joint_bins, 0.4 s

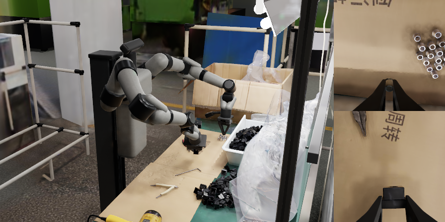R joints -64 42 -88 -117 32 29 -27, 342 49 70, -9 55 -83, 99 16 0, 23. L joints -38 69 -39 -98 -70 -72 -31, 425 314 63, 0 -10 -99, 5 99 -10, 7. Torso joints 520. Base. Camera 767 -1520 860, -32 88 -34, 94 34 0

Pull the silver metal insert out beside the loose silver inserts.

127 126 127 128 128 133 131 0 122 125 121 133 121 127 126 0 128 128 128 128
